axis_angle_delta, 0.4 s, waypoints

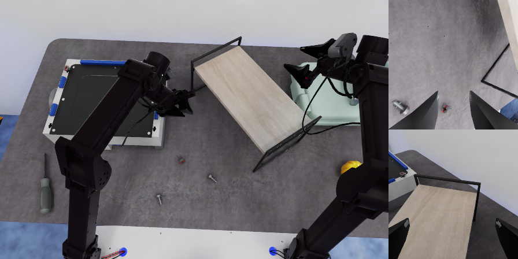R 507 -291 307, 62 70 -35, 74 -67 -3, 88. L 406 22 166, -2 -60 -80, -5 -80 60, 30. Camera -6 6 861, 45 -1 -89, 0 -100 1

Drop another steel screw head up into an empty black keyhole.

right position: 0.0 0.0 0.0; rotation: -0.29 -0.77 0.57 0.1
left position: -9.9 -5.2 -3.8; rotation: 0.45 0.64 0.62 40.7; gripper: 3.0
